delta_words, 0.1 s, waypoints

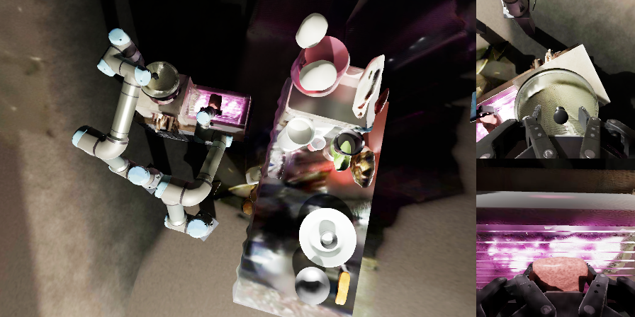R -170 1528 604, 8 87 49, -98 0 17, 77. L -516 1227 693, 0 100 0, -76 0 64, 63. Camera 1716, 0 98 17, 100 0 0

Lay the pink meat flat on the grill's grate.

R right 0 tipaway 0 open 11 L left 1 tipaway 0 close 1
